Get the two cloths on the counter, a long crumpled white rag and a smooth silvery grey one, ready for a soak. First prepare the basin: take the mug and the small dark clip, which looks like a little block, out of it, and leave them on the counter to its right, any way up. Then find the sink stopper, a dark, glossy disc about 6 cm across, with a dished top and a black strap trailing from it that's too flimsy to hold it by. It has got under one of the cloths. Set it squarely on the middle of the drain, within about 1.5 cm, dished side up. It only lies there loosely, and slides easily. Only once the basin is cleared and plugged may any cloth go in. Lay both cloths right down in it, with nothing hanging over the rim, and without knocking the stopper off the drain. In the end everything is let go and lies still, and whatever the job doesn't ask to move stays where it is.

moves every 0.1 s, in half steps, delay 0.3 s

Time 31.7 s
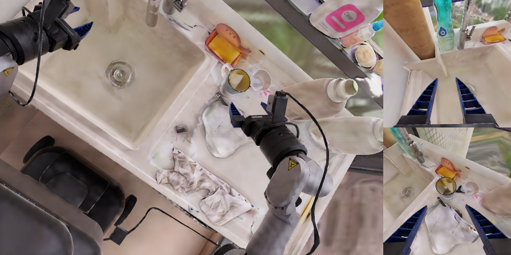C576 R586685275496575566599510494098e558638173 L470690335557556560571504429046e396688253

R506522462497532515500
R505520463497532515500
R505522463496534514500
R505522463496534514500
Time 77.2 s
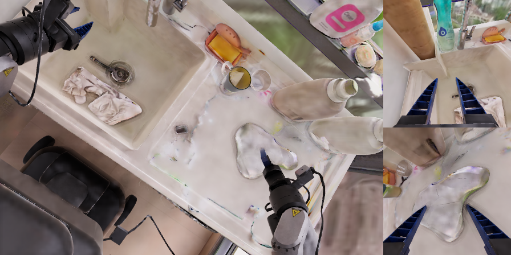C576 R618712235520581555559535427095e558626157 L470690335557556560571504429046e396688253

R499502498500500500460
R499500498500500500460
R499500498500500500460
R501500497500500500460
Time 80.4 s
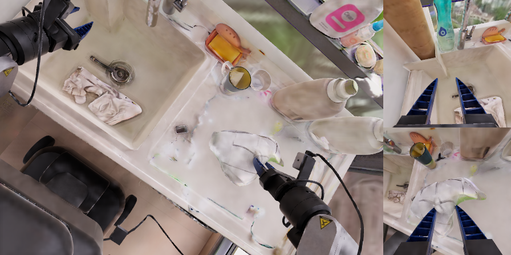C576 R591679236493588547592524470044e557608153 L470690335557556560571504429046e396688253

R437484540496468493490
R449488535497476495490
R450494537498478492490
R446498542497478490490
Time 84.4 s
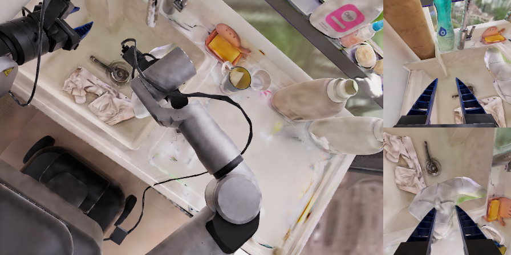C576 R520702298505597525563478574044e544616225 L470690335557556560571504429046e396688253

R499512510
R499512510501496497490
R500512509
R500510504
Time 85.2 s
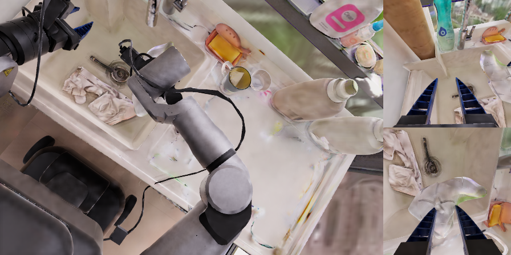C576 R519707300506597525560476576044e542618228 L470690335557556560571504429046e396688253

R519554526505500493490
R512544514502500495490
R511544515502502495490
R517552527505502493490
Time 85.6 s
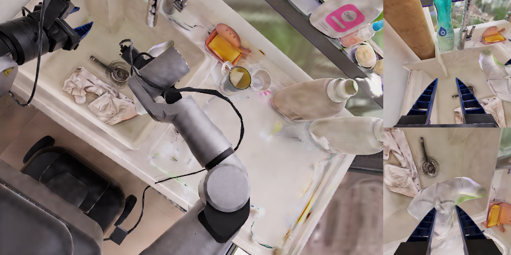C576 R522712303509596527560473576044e540621229 L470690335557556560571504429046e396688253

R515554519503502494490
R517554518503500494490
R517562522505500493490
R517564518503502494490
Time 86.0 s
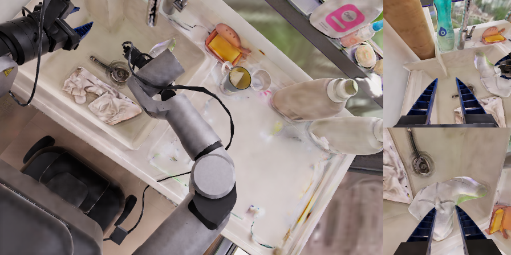C576 R524720307513595530559469574044e536626232 L470690335557556560571504429046e396688253

R512556514
R511552512503500496490e474546503
R511554512e472548499
R508556509502502499490
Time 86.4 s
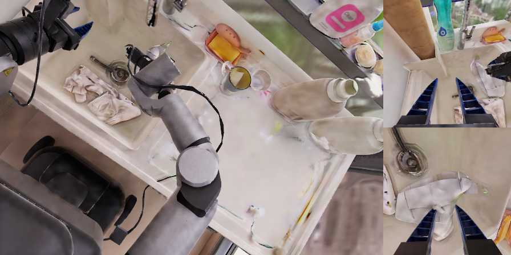C576 R527731312516593533558464573044e531634233 L470690335557556560571504429046e396688253

R510552510503502498490
R508532507502500499540
R509514500499500498540
R508498498499502498536
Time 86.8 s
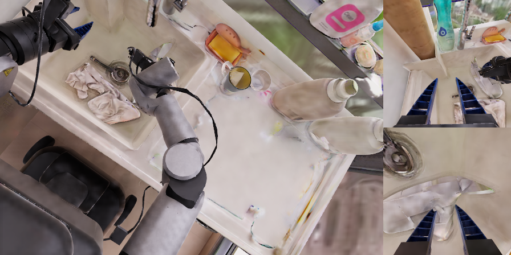C576 R529742315518592536557461572046e525642234 L470690335557556560571504429046e396688253

R500492500500500500516
R496466493
R493440488
R485410481500500500500
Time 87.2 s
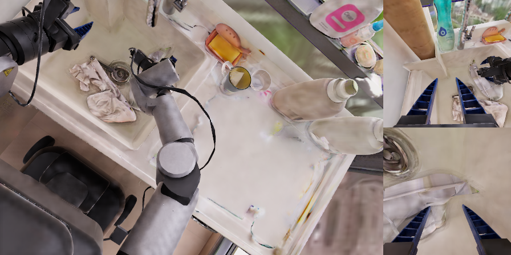C576 R530742315518592535557461572083e525641234 L470690335557556560571504429046e396688253

R477394472501502502500
R469392458505508509500
R466400443507514512500e567456451
R463408434506516515500e561466445
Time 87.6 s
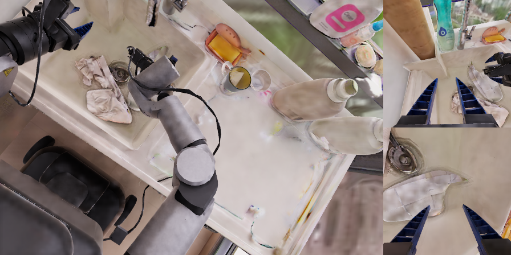C576 R528727310518592534559462571083e534633231 L470690335557556560571504429046e396688253

R457414432506516519500
R467430441506514515500
R476440454506512510500
R486466476503506505500
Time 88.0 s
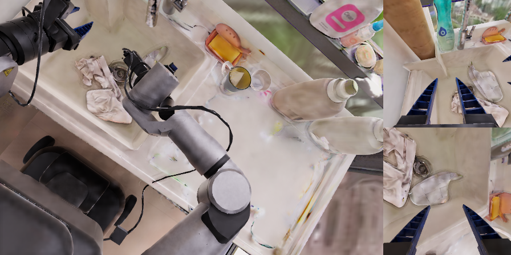C576 R519707296512592536573467560083e546624222 L470690335557556560571504429046e396688253

R497486495
hold
hold
hold
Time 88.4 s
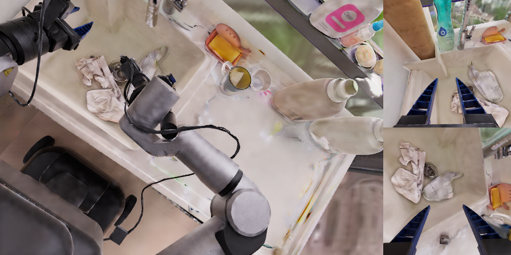C576 R517701291510592538576469557083e550620217 L470690335557556560571504429046e396688253

hold
hold
hold
hold
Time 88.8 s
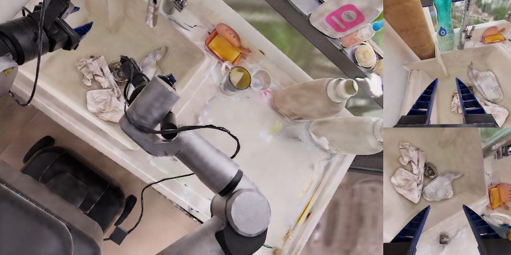C576 R517701291510592538576469557083e550620217 L470690335557556560571504429046e396688253

hold
hold
hold
hold
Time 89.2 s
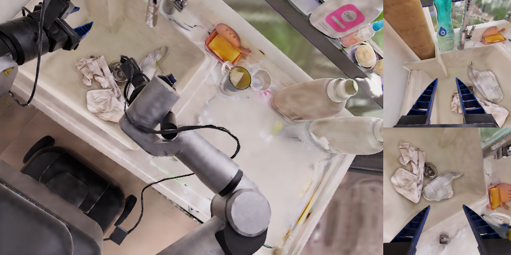C576 R517701291510592538576469557083e550620217 L470690335557556560571504429046e396688253

hold
hold
hold
hold
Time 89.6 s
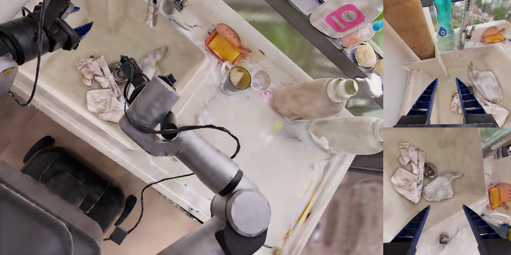C576 R517701291510592538576469557083e550620217 L470690335557556560571504429046e396688253

done
